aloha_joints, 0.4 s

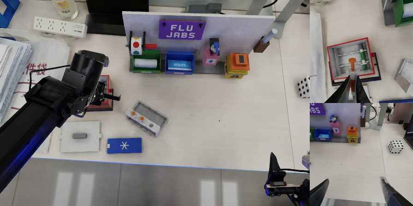R joints -1 25 34 -36 -6 -4, 233 -295 208, 87 7 -50, 9 -100 1, 83. L joints -22 99 79 -44 -15 -10, 401 196 126, 45 9 -89, -10 -98 -15, 9. Camera 162 13 759, 31 1 -95, 5 -100 1
[-0.387, 1.722, 1.382, -0.772, -0.256, -0.167, 0.10, -0.023, 0.441, 0.598, -0.633, -0.108, -0.075, 0.95]

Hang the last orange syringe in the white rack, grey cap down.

[-0.715, 1.431, 0.845, 0.065, -0.447, -0.085, 0.00, -0.023, 0.441, 0.598, -0.633, -0.108, -0.075, 0.95]
